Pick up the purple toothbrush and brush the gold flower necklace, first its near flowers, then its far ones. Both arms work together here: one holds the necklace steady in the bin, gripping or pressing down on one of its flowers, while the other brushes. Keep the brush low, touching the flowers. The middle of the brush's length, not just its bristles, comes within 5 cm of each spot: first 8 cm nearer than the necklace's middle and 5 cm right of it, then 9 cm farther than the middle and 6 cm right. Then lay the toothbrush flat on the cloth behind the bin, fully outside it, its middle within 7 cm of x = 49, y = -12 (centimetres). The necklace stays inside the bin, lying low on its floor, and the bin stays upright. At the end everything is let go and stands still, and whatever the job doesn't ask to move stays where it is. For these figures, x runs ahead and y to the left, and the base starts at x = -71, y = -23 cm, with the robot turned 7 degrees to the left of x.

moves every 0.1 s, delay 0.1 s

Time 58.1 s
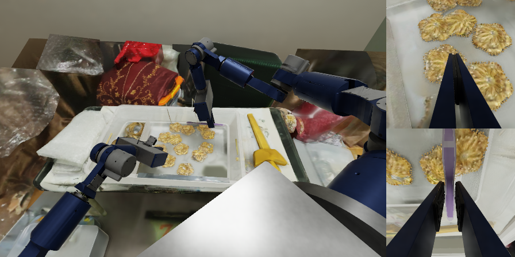C546 R522641393526597497514499599013e565575364 L468651363529574560589501455000e427603248 E465546

R501492501 L501500499
R502488502 L501500499
R502487502499500501490 L501500498
R502487502 L501499498
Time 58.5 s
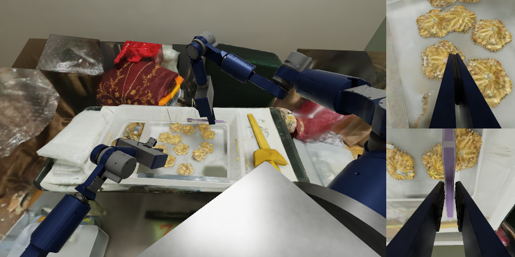C546 R522637393525597497513500599013e565573365 L469651362529575560589501455000e427604247 E465546

R503486503 L501499499
R502487502500499501490 L501499499
R503488503 L500498499
R504489505 L500496500e506501499
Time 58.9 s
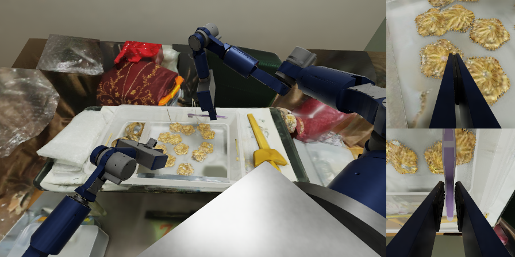C546 R523631394524597497513500599013e566570365 L469651361529575560589501455000e427605247 E465546

R504488506499500501490 L500496501e506500500
R504488505 L501496500
R504488505500499501490 L500496500
R504488505 L500495501
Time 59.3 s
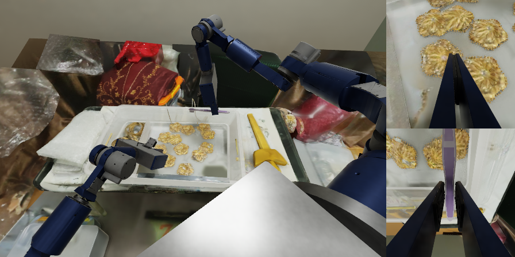C546 R525626397523597496512501599013e567567366 L469650361529575559589501455000e428605247 E465546

R504489505 L501496501
R505492507500500501490 L501495501
R506494510 L500493501
R507494511500500501490 L500492500
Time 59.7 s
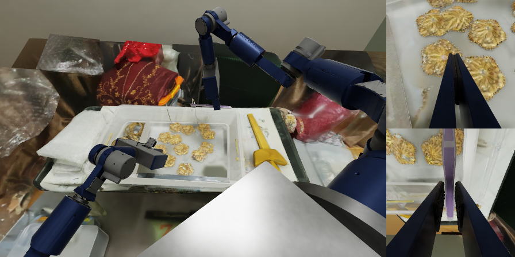C546 R527622399522597496511502599013e568564366 L468649361529575559589501455000e428605247 E465546

R506494511 L500492500
R507494511499500501490 L500492501
R507494510 L500492501
R506495509500499501490 L500493501
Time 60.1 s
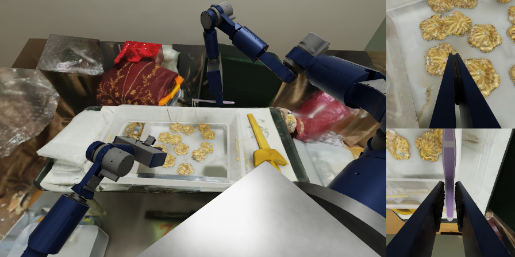C546 R530620404521598495511503599013e568562367 L468646361529575559589501455000e428604247 E465546

R506498510 L500493500
R507501511 L500492500
R507502512 L500491501
R506501512500500501490 L500491501
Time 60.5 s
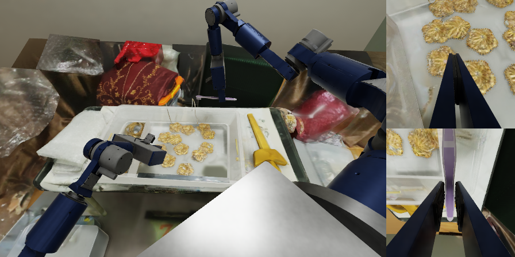C546 R533620409520598495510503599013e569560367 L468643361529575559589501455000e428604248 E465546

R507501512 L500491500
R507502512499499501490 L501491500
R506502511 L501491501
R505505509 L500491501
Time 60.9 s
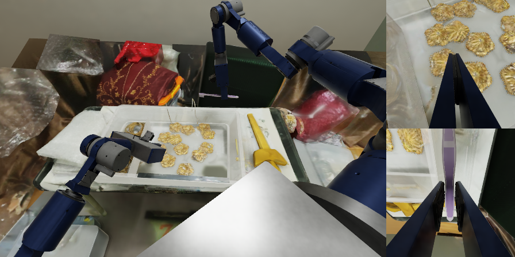C546 R536620414519598494509504600013e568558367 L468640361529575559589501455000e427603248 E465546

R505509507500500501490 L500491500
R505511507 L500491500
R505511508500500501490 L500490500
R504511507 L500490500
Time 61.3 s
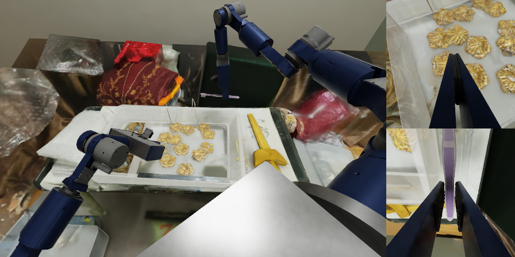C546 R538625418517598495509504600013e568558367 L468636360529575559589501455000e427601249 E465546

R504511507500499501490 L500491501
R504508506 L500493501
R502510502 L500492500
R501513500 L500492500
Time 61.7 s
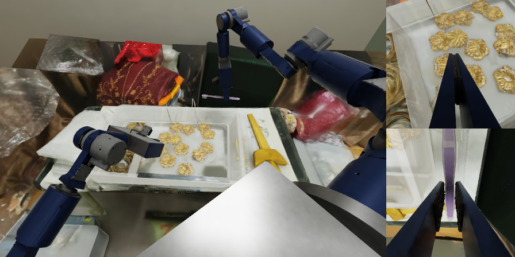C546 R539628419517598495508504600013e568559367 L467634360529575559589501455000e427600250 E465546

R501514500499500501490 L500491501
R500514500 L501491501
R500514500 L501491500
R500514500 L500491500
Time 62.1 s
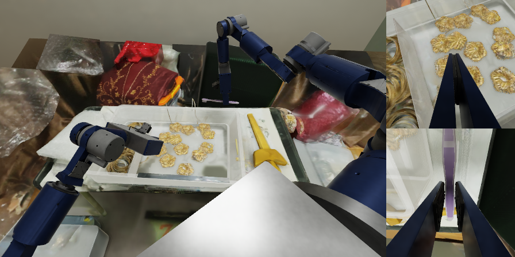C546 R539635419516599494508505600013e568562367 L467630360529575559589501455000e427599251 E465546

R500513500 L500491501
R500513500 L500491500
R500514500 L500490500
R500515500 L500490501
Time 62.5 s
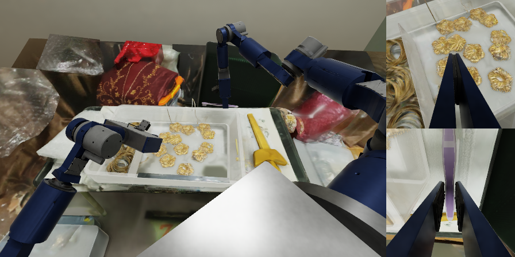C546 R539641420516599494508505600013e568565366 L467627360529575559589501455000e427598251 E465546

R500514500 L500490501
R500514500 L500490500
R501509500 L501493500
R501509500 L501494500
